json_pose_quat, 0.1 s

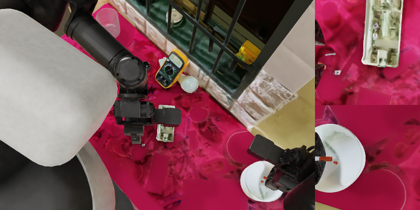R 409 -349 108, 0 0 -100, 97 26 0, 5. L 230 36 38, 0 0 -100, -71 -71 0, 27. Camera 119 -177 939, 24 25 -94, 73 -69 0
{"right": {"position": [0.409, -0.349, 0.108], "rotation": [0.000, 0.609, 0.793, 0.000], "gripper": 0.005}, "left": {"position": [0.230, 0.036, 0.038], "rotation": [0.002, 0.924, -0.383, 0.001], "gripper": 0.027}}

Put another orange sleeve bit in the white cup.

{"right": {"position": [0.407, -0.349, 0.106], "rotation": [0.000, 0.609, 0.793, -0.001], "gripper": 0.000}, "left": {"position": [0.229, 0.035, 0.037], "rotation": [0.002, 0.924, -0.382, 0.001], "gripper": 0.026}}
